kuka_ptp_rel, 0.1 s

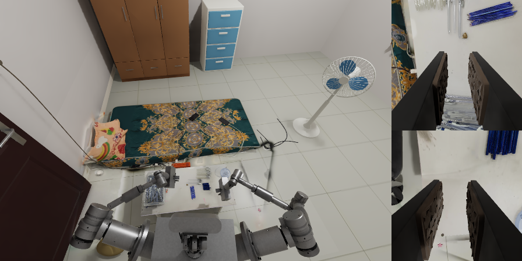R joints 127 -75 -132 -91 50 78 -38, 346 -190 164, 9 15 -98, 99 12 11, 18. L joints 67 94 -53 -94 -23 70 34, 426 152 210, 25 -33 -91, -97 -2 -26, 17. Camera -87 4 1498, 62 1 -79, 3 -100 1

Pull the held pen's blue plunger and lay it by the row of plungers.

END
